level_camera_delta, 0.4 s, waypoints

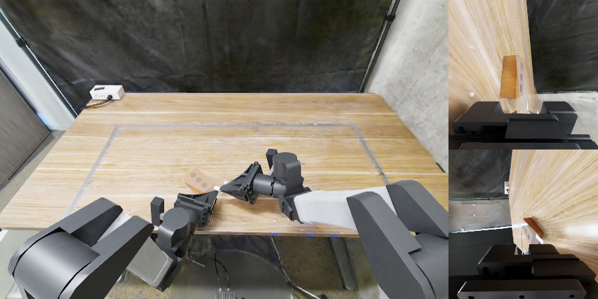R -10 535 343, -83 32 45, 30 95 -13, 1. L -36 573 341, 24 23 94, 16 -97 19, 26. Camera 622, -1 73 68, 100 1 0

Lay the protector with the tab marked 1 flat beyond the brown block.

R500500500500500500499 L501499506500500501499
